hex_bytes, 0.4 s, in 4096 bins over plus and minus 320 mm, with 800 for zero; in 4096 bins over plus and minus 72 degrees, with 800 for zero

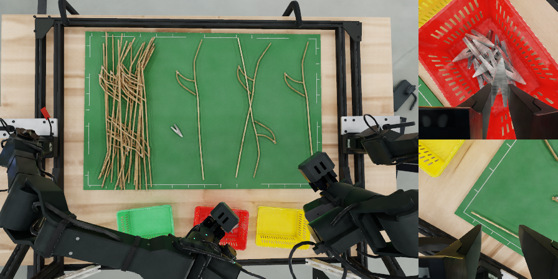R 281 537 -101, 2 100 2, -59 0 81, 31. L 23 613 -230, 30 94 -14, -68 11 -73, 13. Camera 703, 3 100 3, 100 -3 0

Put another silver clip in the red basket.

80080080080080080098A7DF80E85D800800800FFF
